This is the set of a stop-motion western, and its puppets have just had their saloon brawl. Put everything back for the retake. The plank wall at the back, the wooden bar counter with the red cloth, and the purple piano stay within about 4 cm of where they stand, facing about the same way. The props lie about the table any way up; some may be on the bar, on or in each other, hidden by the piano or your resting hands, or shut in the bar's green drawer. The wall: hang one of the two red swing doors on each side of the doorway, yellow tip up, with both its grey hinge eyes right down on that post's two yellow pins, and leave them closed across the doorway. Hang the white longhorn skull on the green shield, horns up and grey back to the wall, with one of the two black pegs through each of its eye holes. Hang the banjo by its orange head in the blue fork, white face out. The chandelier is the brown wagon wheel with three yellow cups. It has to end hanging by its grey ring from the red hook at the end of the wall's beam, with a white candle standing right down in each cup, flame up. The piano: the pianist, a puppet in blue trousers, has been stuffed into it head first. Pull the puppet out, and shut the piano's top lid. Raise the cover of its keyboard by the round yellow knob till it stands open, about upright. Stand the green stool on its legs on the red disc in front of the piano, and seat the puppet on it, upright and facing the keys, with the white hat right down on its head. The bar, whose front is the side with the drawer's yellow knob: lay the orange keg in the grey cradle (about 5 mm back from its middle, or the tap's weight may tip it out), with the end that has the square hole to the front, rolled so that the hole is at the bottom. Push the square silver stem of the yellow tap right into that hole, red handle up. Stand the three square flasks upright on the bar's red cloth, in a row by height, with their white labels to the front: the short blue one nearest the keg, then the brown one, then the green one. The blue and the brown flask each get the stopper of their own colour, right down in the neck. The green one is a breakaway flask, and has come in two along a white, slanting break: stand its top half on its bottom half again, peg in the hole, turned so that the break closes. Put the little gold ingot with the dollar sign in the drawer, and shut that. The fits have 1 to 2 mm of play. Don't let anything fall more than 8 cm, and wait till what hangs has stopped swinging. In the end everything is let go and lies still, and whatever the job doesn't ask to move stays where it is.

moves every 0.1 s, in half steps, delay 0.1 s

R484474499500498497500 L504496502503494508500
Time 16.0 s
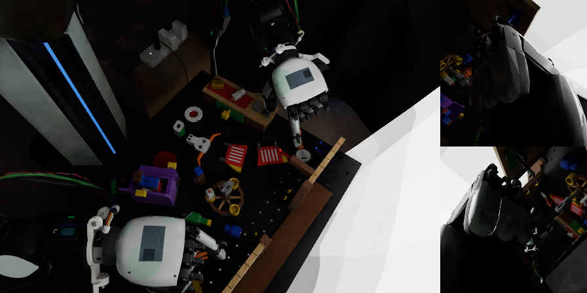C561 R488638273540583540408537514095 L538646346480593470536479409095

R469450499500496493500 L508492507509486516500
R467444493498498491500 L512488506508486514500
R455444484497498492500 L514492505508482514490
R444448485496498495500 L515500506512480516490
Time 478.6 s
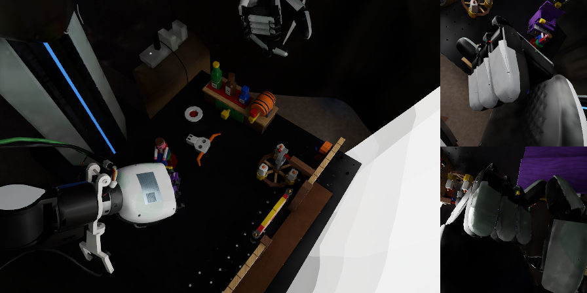C561 R464640304477572565403484483000 L539615376563554444423535447038

R505506539
R503512533
R503518530
R501520532
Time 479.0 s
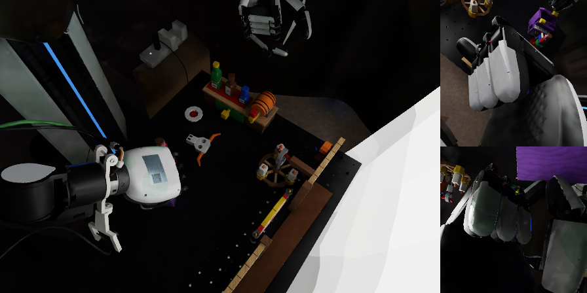C561 R466641311477573565403485483000 L539615376563554444423535447038

R501512524
R500512520
R501514514
R500516513
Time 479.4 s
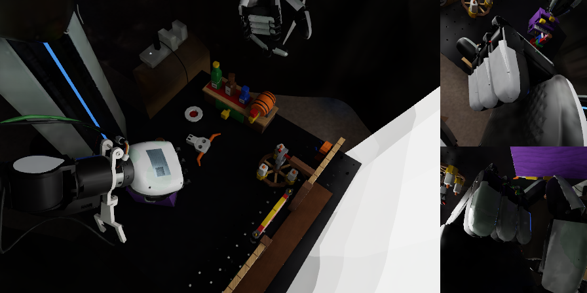C561 R466643315477572565403485482000 L539615376563554444423535447038

R501516514498498501500
R500510510
R500510510
R500512510
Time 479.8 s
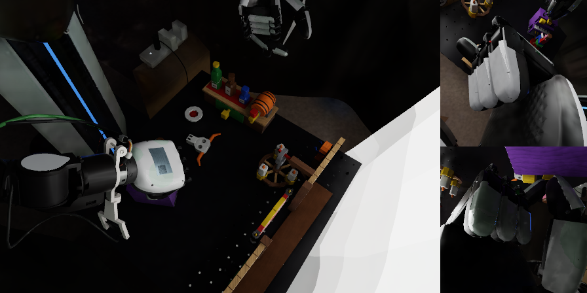C561 R466646316476573564403484482000 L539615376563554444423535447038

R500512510
R500506507
R499504506
R499504506
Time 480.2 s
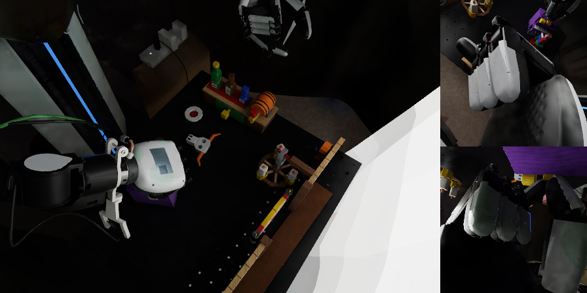C561 R466647317477573565403485482000 L539615376563554444423535447038

R499504506
R499504506
R499504506
R499504506
R499504506
R499504506
R499504506
R499504506
R499504506
R499504506
R500472497
R503440490
R521422494497484492514
R538422497494474485506
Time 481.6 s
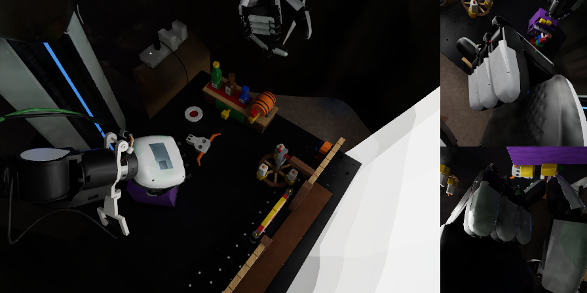C561 R467639317473573563404484477000 L539615376563554444423535447038

R543448510492470483507
R542470529492466483507
R536492541493466488510
R532502546493466488510
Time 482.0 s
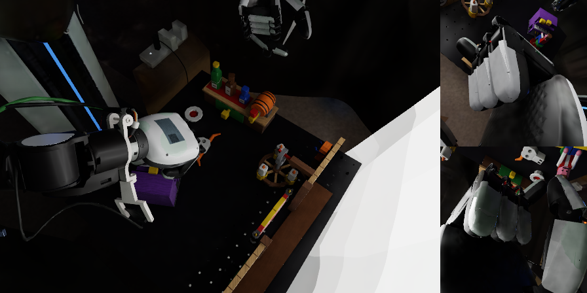C561 R474633320469580551410492457003 L539615376563554444423535447038

R532510546493466488514
R531516547493466488512
R530522550493466488514
R529524551492466489512
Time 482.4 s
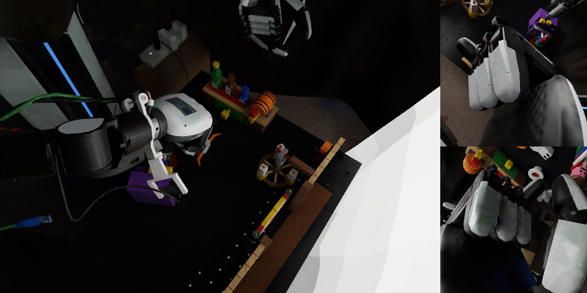C561 R480636328467586540420497440012 L539615376563554444423535447038

R527530552492466489515
R527536555493466488512
R523548553494468489513
R518552547494470492511
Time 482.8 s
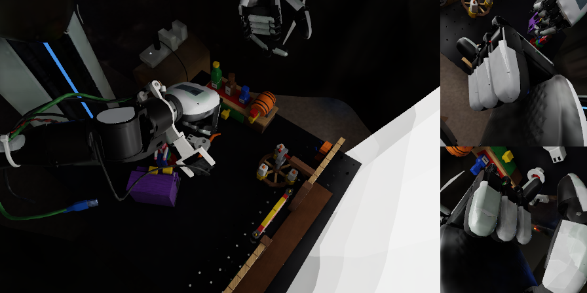C561 R485642337469591526436500423021 L539615376563554444423535447038

R511544534495478496509
R507538522498488497507
R505534514499494496506
R500532507499496498505
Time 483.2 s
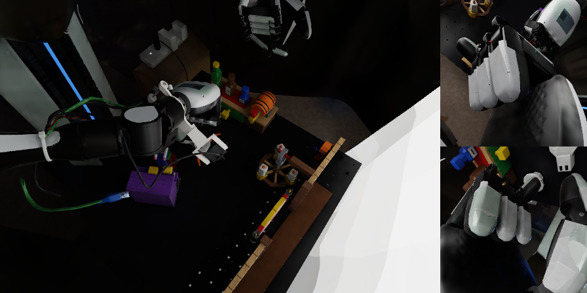C561 R487651344469593519448500414026 L539615376563554444423535447038

R501526502499498498505
R503520500
R503516500500500500500
R503512500
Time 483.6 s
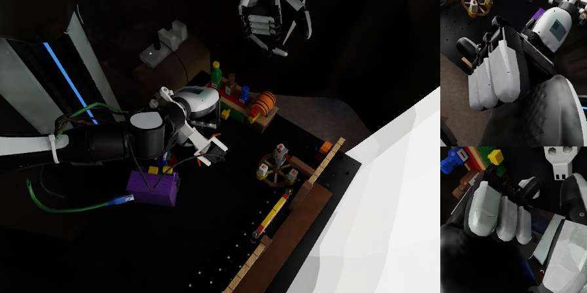C561 R487656345470594518450500413027 L539615376563554444423535447038

R504512499499498498500
R504512499
R503510498
R502504496
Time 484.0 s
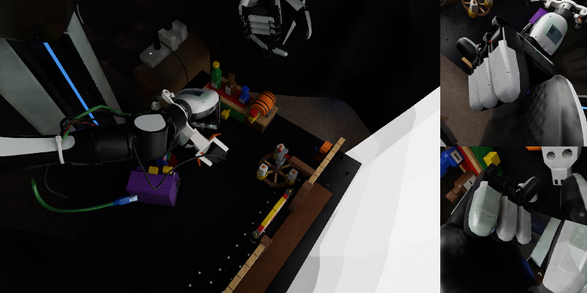C561 R487659346470594517452500412027 L539615376563554444423535447038

R504500495
R505496494
R505496494
R504496492
R502496493
R502496493
R502496493
R504496492
R504496492
R504496495
R504496495
R502496496
R502496496
R504496495
R501508494499500498500
R499518496496500498500
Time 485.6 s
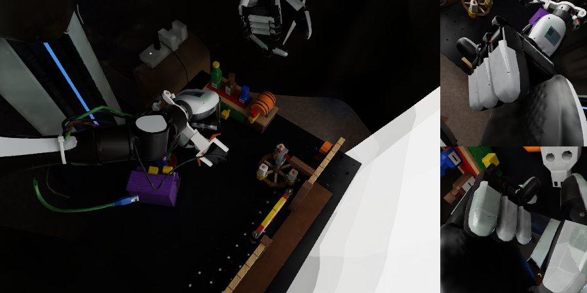C561 R487660346470594517452500412027 L539615376563554444423535447038

R496522495
R498518497
R496514498499502498500
R498508497
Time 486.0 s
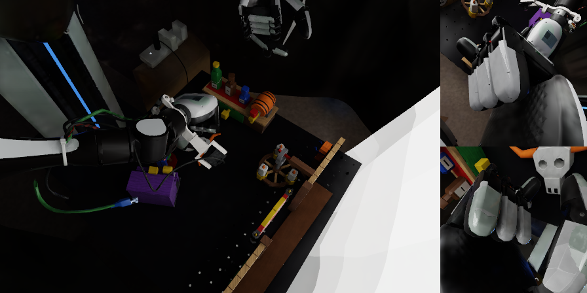C561 R486663346471595515452499413027 L539615376563554444423535447038

R499508496
R500510497
R499514496
R499508496
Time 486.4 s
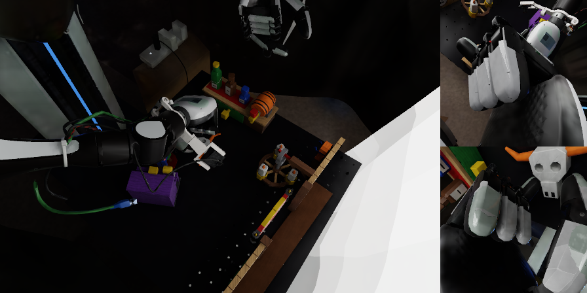C561 R486666346472595515451499413027 L539615376563554444423535447038

R502502496
R502498496
R502498496
R502498496
R502498496
R502498496
R502498496
hold
R502498499500500500471
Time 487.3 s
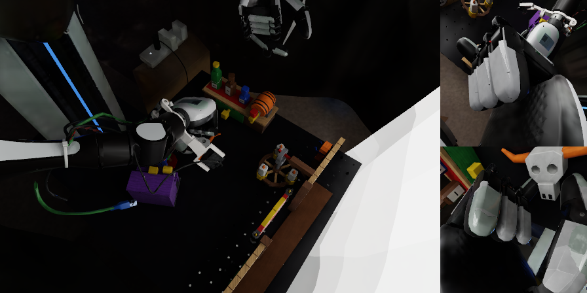C561 R486667346471595515451499413027 L539615376563554444423535447038

R502500499500500500471
R502500499500500500484
R502500499500500500485
R500500500500500500485
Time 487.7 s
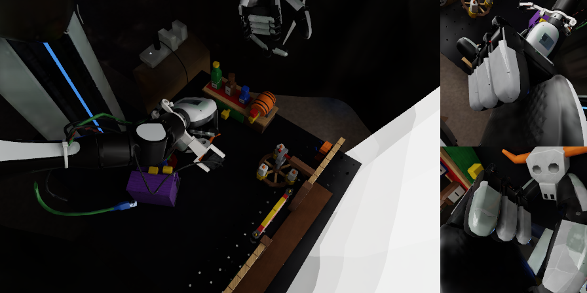C561 R486667345471595515451499413019 L539615376563554444423535447038

R500500500498500501485
hold
hold
hold
hold
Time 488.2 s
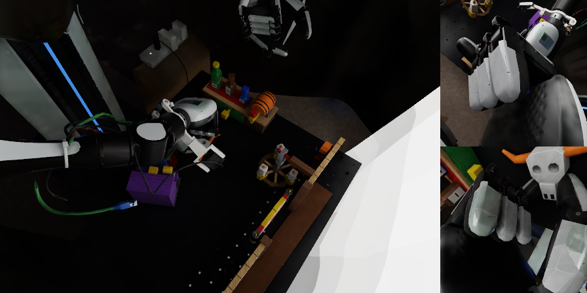C561 R486667345471595515451498413019 L539615376563554444423535447038

R498478501
R496456501
R500460503
R502480499
R500496497
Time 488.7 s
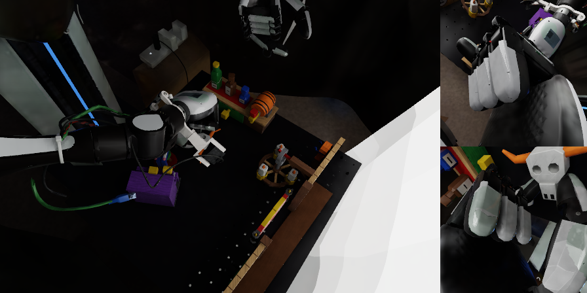C561 R486661346471595515451498413019 L539615376563554444423535447038

hold
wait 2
R512488476500504490490
R527476452498512481490
R530476437497516480490
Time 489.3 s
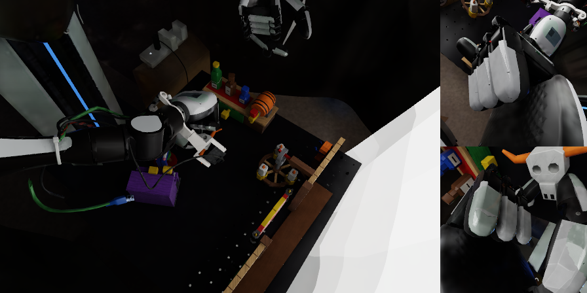C561 R487660344475596515450500413019 L539615376563554444423535447038

R526478425494516479490
R518482421493514480490
R514486422493514480490
R504492419491512484490
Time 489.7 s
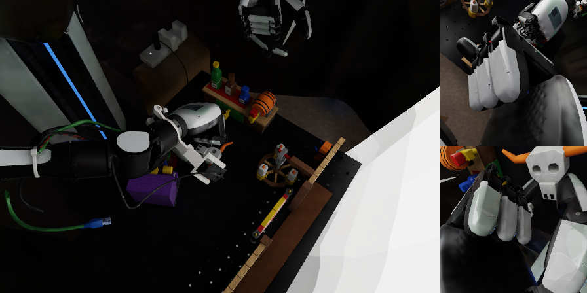C561 R493655332492599512444506417019 L539615376563554444423535447038

R497498417488510487490
R497498432490508490490
R491500432489506488490
R489500426485504486490
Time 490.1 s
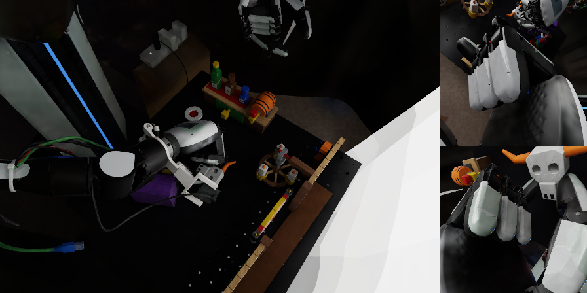C561 R494654319502600505441506419019 L539615376563554444423535447038

R487504440488504491490
R485502436488504491490
R486498428484504489490
R485500434486504491490
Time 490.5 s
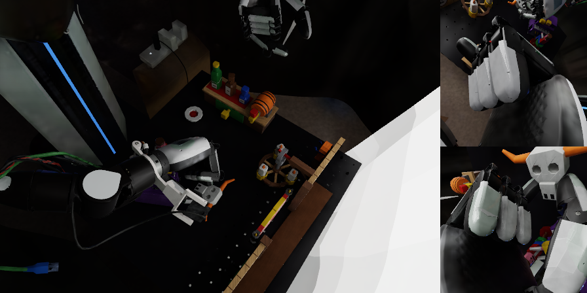C561 R493654308511599496441503419019 L539615376563554444423535447038

R482496426484504489490
R479494423482504489490
R476494415479506488490
R473490415479506488490
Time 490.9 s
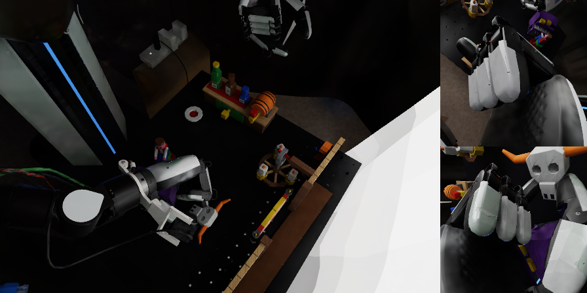C561 R490653295520597484441499420019 L539615376563554444423535447038

R472488416478504491490
R470484415477504490490
R470480417476504488490
R465480421477504490490
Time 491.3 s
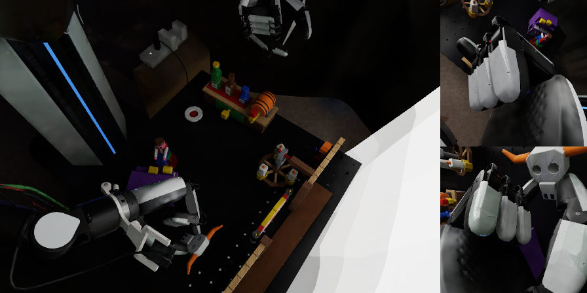C561 R487650281528591469439492421019 L539615376563554444423535447038

R465480424478502491490
R465476424477502492490
R465472424474502492490
R468472431476502491490
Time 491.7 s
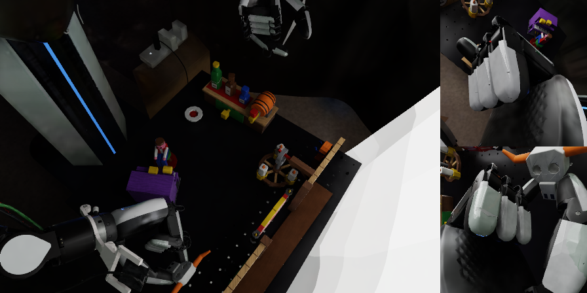C561 R482646268535582454439483423019 L539615376563554444423535447038

R467466430473502491490
R466460428469500489490
R485462446471494482490
R500470467474490479490
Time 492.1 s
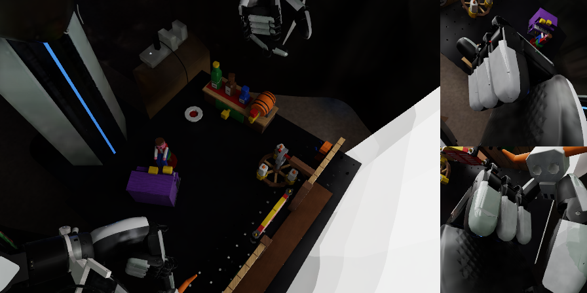C561 R477638256544567440438474426019 L539615376563554444423535447038

R525494504486488478490
R546516538499486478490
R553528553506486481490
R553534560508488481490
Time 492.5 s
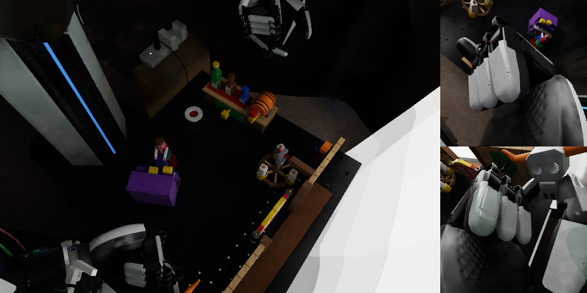C561 R484635257560551438440478424019 L539615376563554444423535447038

R554536562509490478490
R553536560509492478490
R535532546509494488490
R530532543509496488490
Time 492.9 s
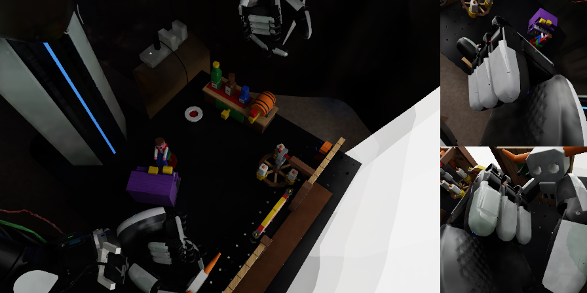C561 R491639264568545442440488421019 L539615376563554444423535447038

R528526537505500484490
R524526532506502485490
R521528534506500488490
R517522530504500492490
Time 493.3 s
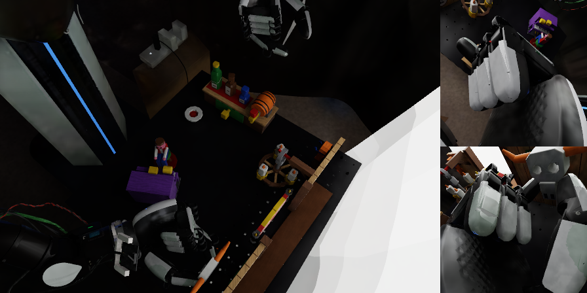C561 R496642269571539442438496421019 L539615376563554444423535447038

R512520523504502492490
R509516518502502493490
R506518515502502493490
R508516514502504493490
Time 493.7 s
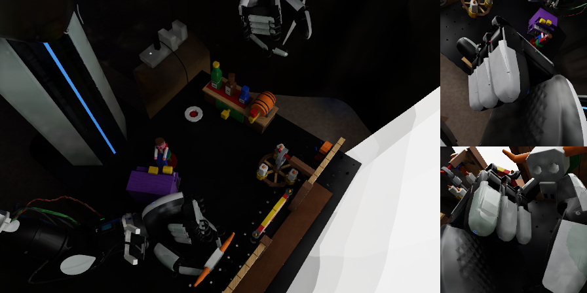C561 R498646273573536442437501422019 L539615376563554444423535447038

R508516514502504493490
R508514517502502493490
R504510512
R502506506
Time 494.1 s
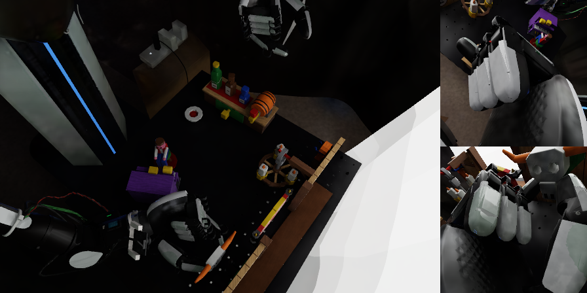C561 R499648275572534440435504424019 L539615376563554444423535447038

hold
hold
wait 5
R505500496
R510502493501500502490
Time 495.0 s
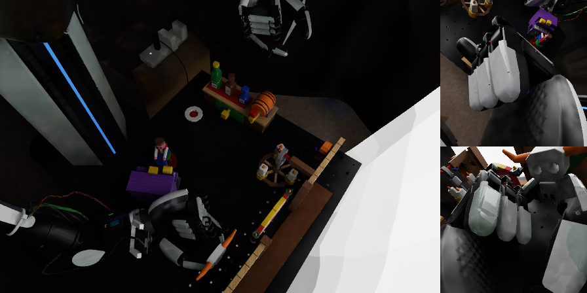C561 R499648275573533440435504424019 L539615376563554444423535447038

R511502492
R511500492
R512500493501500502490
R511500494
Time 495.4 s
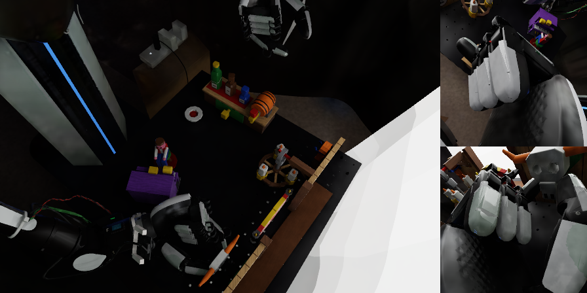C561 R500649273572535440435504424019 L539615376563554444423535447038

R508498497
R504498499
hold
hold
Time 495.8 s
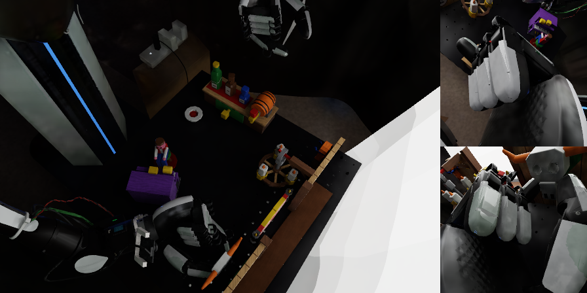C561 R502649272572535440435504424019 L539615376563554444423535447038

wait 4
R500500503500498497490
R499500506500496497490
R499500506
hold
hold
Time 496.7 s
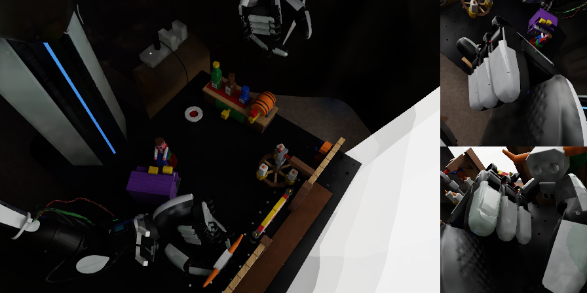C561 R502648273573534441436505423019 L539615376563554444423535447038

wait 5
R500500497
R502502496500502500490
R502502496
hold
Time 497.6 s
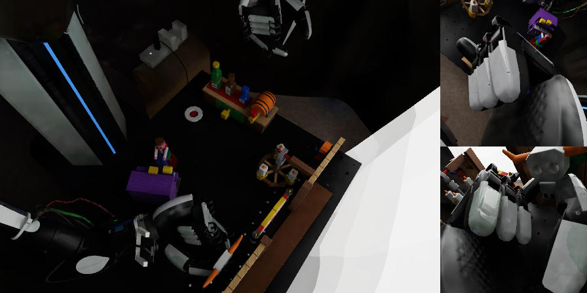C561 R502648273573534441436505423019 L539615376563554444423535447038

hold
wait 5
R505498496
R509496496
R511498494
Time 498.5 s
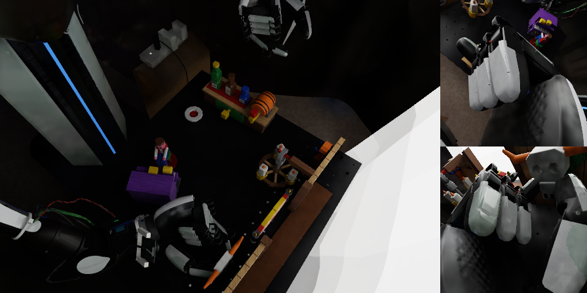C561 R502649272573534441436505424019 L539615376563554444423535447038

R512498493
R511498494500498497490
R511498494
R511500494
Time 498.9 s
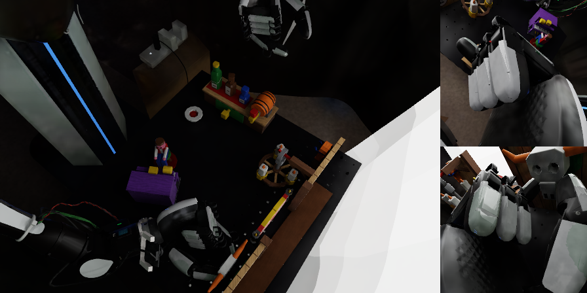C561 R504648271573534441436505423019 L539615376563554444423535447038

R511500494
R511500494
R510498493
R506498498
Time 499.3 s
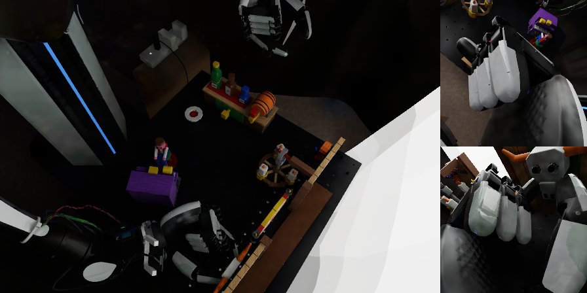C561 R506649269573534441436506423019 L539615376563554444423535447038

R503498500
hold
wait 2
R501498502500500500518
R501498502500500500518
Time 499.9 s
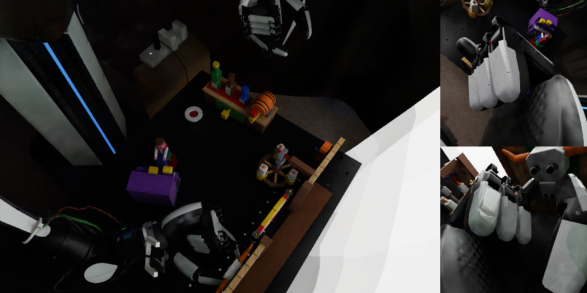C561 R506649269574534441436506423019 L539615376563554444423535447038

R501498502500500500514
R500498500500500500508
R500500500500500500506
R500502500500500500506
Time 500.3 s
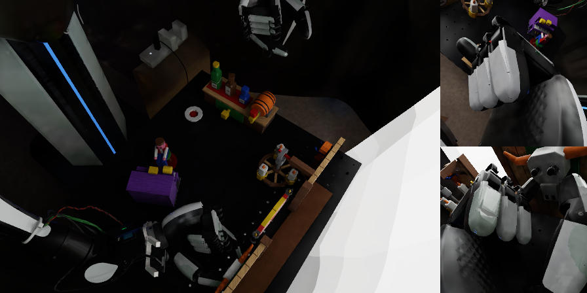C561 R506648269574534441436506423025 L539615376563554444423535447038

R500502500500500500505
R500502503500500500505
R498502501501500502505
R498502501501500502505
R500500500500500500505
